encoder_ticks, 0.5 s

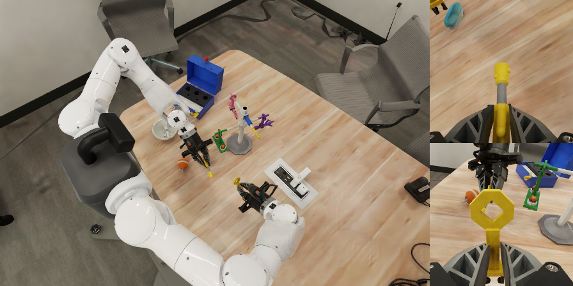R joints 20 -18 -53 -90 61 -33 60, 348 -212 178, -3 87 -49, 99 9 11, 12. L joints -15 -52 53 -113 -42 -7 -9, 322 -19 107, 2 -72 -69, -87 33 -37, 13. Camera 44 -447 1146, 31 41 -86, 79 -61 0
2276,1848,1442,1023,2745,1676,2728,12,1880,1460,2647,763,1565,1968,1943,13

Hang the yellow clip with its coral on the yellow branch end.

2276,1848,1442,1023,2745,1676,2728,4,1997,1391,2563,812,1448,1953,2018,7
